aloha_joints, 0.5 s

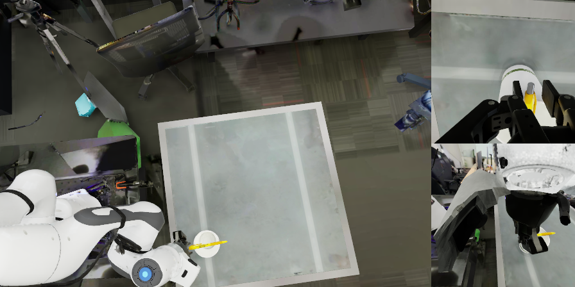R joints -5 -8 -18 -162 10 164 -39, 381 -159 127, 18 1 -98, -7 100 0, 28. Camera 496 -25 1256, 2 18 -98, 99 -12 0
[-0.092, -0.134, -0.323, -2.826, 0.176, 2.860, -0.681, 0.32]

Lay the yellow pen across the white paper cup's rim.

[-0.142, -0.243, -0.300, -2.833, 0.068, 2.764, -0.600, 0.77]
